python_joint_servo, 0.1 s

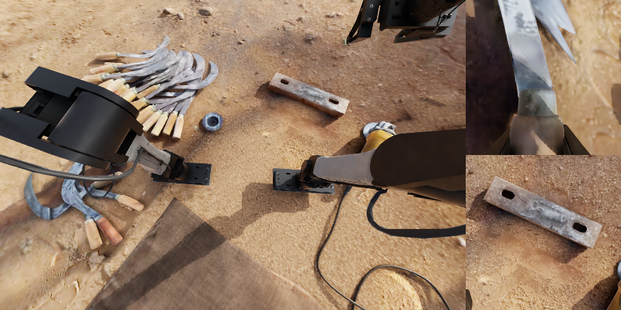R joints -13 78 99 -84 -5 -12, 277 -268 356, 46 -1 -89, 1 -100 1, 98. L joints 75 80 19 1 -3 -6, 60 484 37, 7 50 -86, 99 -14 0, 31. Camera -82 6 601, 28 6 -96, 7 -100 -4
right.servo_j([-0.231, 1.360, 1.728, -1.472, -0.093, -0.215])
right.gripper.move(0.098)
left.servo_j([1.308, 1.400, 0.339, 0.022, -0.059, -0.107])
left.gripper.move(0.031)

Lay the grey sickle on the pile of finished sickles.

left.servo_j([1.320, 1.434, 0.308, 0.141, -0.085, -0.110])
left.gripper.move(0.000)
